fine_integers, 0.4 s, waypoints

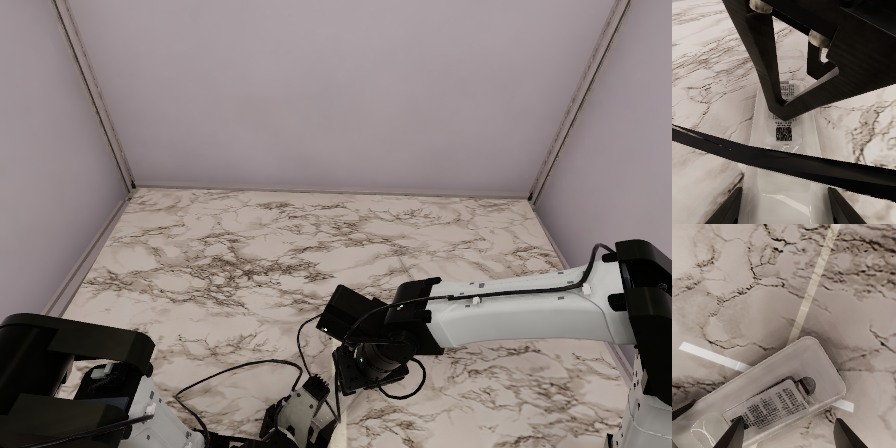R 178 -46 44, 24 16 -96, 33 -94 -8, 56. L 128 12 14, 72 -58 -38, -63 -78 0, 51. Camera -148 15 663, 76 -2 -65, 0 -100 4
17796,-4622,4423,-29505,-4833,-4036,5556,12848,1239,1436,22044,-7743,14774,5089

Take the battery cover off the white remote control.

19029,-3939,6799,-30128,1383,-3045,4970,12659,1612,567,22240,-8333,14661,2844
